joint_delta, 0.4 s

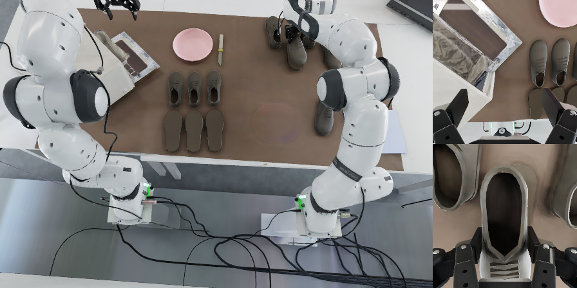R joints 12 37 -6 -76 3 113 -5, 719 -299 81, -1 -1 -100, 22 -97 1, 53. L joints -4 2 1 -90 -2 89 1, 555 409 332, -8 -3 -100, 0 -100 3, 88. Camera -180 20 1085, 33 2 -94, 6 -100 0

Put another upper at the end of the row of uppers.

R501425547388476545310460 L500500500500500500500501
